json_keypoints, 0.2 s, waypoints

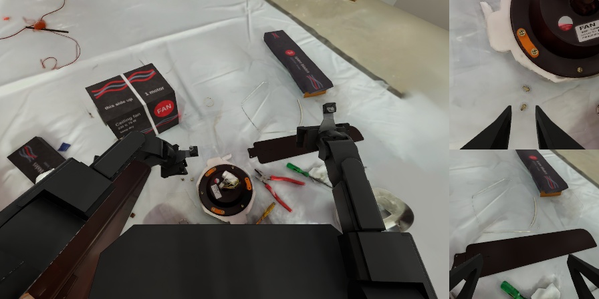R 598 -275 227, 82 -8 -56, 0 -99 14, 99. L 513 161 96, 6 -39 -92, -99 -15 0, 28. Base. Camera 217 26 752, 50 -1 -87, 0 -100 1
{"right": {"points": [499.5, -265.7, 294.9, 598.2, -216.3, 218.8, 598.0, -334.4, 235.4]}, "left": {"points": [506.1, 207.8, 206.2, 489.6, 157.3, 96.0, 536.7, 164.4, 96.0]}, "base": [0.0, 0.0, 0.000]}

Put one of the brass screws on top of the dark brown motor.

{"right": {"points": [499.5, -265.7, 294.7, 598.1, -216.3, 218.6, 598.0, -334.4, 235.2]}, "left": {"points": [505.9, 202.3, 204.9, 488.9, 151.3, 95.0, 536.2, 158.2, 94.8]}, "base": [-0.1, 0.0, 0.001]}
